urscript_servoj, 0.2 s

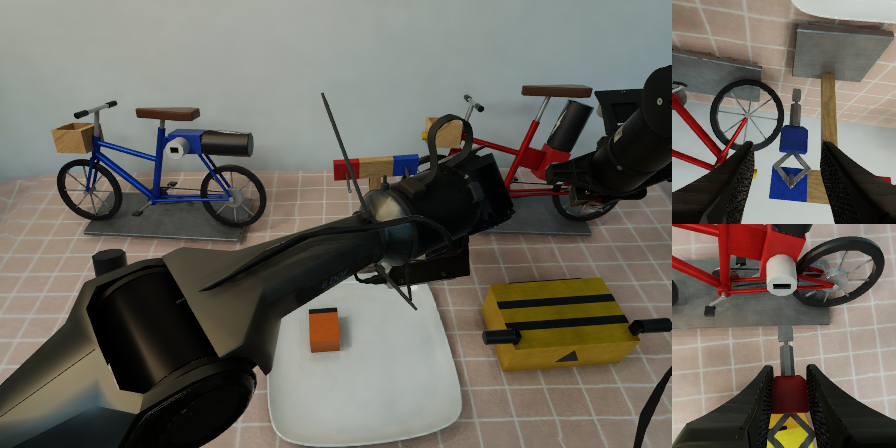R joints 1 103 -80 -8 46 9, 442 -309 150, 42 -10 -90, -7 -99 7, 23. L joints -52 132 -121 41 59 103, 436 -85 144, 70 -1 -71, -8 99 -10, 47. Camera 15 16 541, 70 1 -72, 0 -100 -2
servoj([0.0195, 1.8046, -1.3960, -0.1481, 0.8101, 0.1624]) # right
rq_move(195) # right
servoj([-0.9162, 2.3106, -2.1052, 0.7092, 1.0367, 1.8048]) # left
rq_move(135) # left

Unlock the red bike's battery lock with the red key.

servoj([0.0089, 1.8513, -1.4362, -0.1406, 0.7931, 0.1571]) # right
rq_move(255) # right
servoj([-0.9136, 2.3114, -2.1067, 0.7095, 1.0350, 1.8048]) # left
rq_move(137) # left
